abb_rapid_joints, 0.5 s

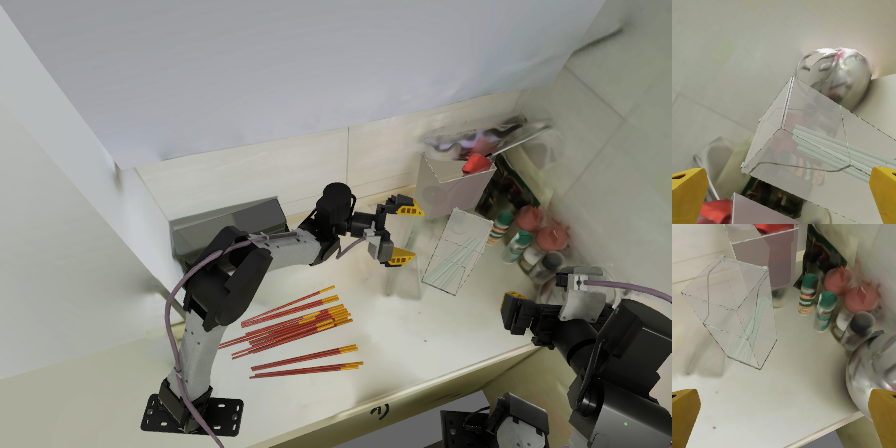R joints -24 29 58 -63 -19 -12, 175 -325 280, 84 0 -54, -1 -100 -1, 94. L joints -37 125 80 45 61 56, 345 -131 203, -14 -99 0, -54 8 -84, 91. Camera -98 12 875, 56 3 -83, 6 -100 0
T_ROB_R: MoveAbsJ [-23.6,29.2,57.6,-63.3,-19.5,-12.5], vmax, fine, tool0;
T_ROB_R: g_MoveTo 94.0;
T_ROB_L: MoveAbsJ [-37.0,124.7,79.9,45.1,61.1,56.2], vmax, fine, tool0;
T_ROB_L: g_MoveTo 90.9;

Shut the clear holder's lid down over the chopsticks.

T_ROB_L: MoveAbsJ [-35.1,119.6,72.7,47.4,55.0,57.3], vmax, fine, tool0;
